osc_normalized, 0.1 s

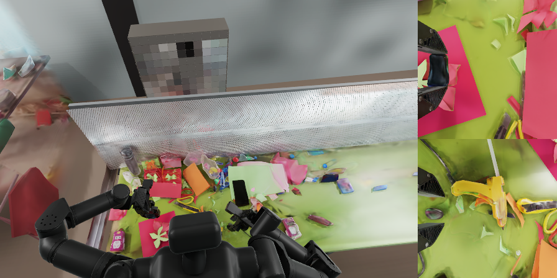R 272 -171 63, 23 39 -89, 85 -52 -1, 39. L 328 253 102, 4 0 -100, -7 -100 -1, 50. Camera -117 -53 1264, 63 -2 -77, -7 -100 -3

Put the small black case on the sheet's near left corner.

[0.000, 0.000, 0.000, 0.000, 0.000, 0.000, 0.29, -0.088, 0.017, -0.030, -0.001, 0.005, -0.039, 0.29]
